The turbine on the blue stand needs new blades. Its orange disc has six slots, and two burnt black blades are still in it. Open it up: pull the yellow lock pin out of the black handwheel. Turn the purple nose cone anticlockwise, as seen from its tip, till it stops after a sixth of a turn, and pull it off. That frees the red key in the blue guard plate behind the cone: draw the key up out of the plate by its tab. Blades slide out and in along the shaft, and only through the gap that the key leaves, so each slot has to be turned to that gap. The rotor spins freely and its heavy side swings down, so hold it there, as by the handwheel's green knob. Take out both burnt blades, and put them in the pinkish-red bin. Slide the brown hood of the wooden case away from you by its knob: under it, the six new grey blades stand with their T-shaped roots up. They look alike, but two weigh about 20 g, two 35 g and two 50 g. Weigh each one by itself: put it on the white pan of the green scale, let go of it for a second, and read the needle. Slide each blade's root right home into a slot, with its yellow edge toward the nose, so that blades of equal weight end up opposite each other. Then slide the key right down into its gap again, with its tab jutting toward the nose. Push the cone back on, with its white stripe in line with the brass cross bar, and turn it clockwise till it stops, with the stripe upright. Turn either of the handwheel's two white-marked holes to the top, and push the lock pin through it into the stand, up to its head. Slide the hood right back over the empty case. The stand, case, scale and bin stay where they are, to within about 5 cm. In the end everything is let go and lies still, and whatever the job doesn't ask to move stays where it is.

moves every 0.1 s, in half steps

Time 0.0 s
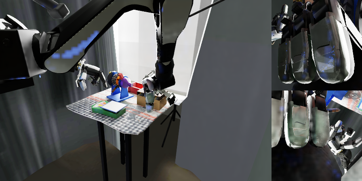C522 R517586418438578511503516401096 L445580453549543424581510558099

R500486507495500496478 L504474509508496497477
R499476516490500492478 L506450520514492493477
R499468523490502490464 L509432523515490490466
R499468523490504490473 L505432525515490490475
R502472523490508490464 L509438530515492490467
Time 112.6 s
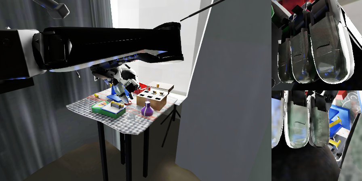C522 R493580415475596514452500412029 L462589495548556433570521568012

hold
hold
R470514520498504501500 L484494487
R439526542 L466486472
R411538561499504503500 L461470469
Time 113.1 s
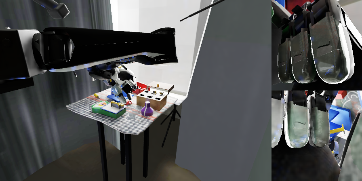C522 R488583419476596515448500415029 L459587491548556432571522567012

R401540568499504503500 L465460473
R428542547 L479452488
R455542526 L488450496
R483544507 L501452509507502503492
R497544502 L509456516507502503492
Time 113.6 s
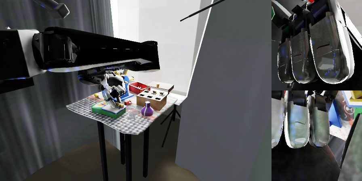C522 R476593427475596515447499415029 L457573489551553433569520569012

R498526501 L515470521505504504492
R500510500 L514484520503506508492
R497502502500500500469 L514496517500506507492
R497500502500500500469 L516496516
R497500502500500500483 L514498513
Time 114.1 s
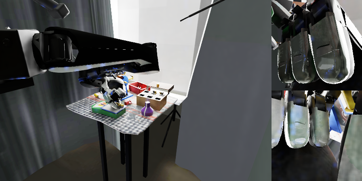C522 R477595427476596514446499416011 L460569494548556432570521568012

R498500501500500500494 L512500511
R498500501500500500494 L510500508
R500500500500500500494 L505500504
R502472503
R505444507503500501494
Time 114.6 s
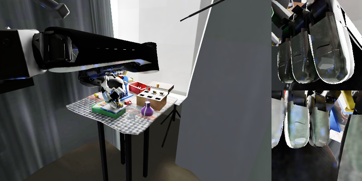C522 R476594427475596513446498416010 L461569495547556432571522567012

R507438527526496516494
R516446540545492530494
R524454542553490538494
R530458543555490540494
R535460544555490540494
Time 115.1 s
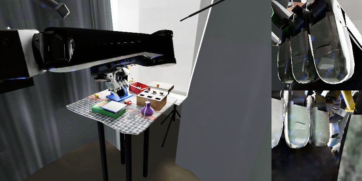C522 R476579440445568548450519415010 L461569495547556432571522567012

R538464544553490538494
R538468544554490536494
R537472547553492534494
R537474550553492534494
R535474554554492536494
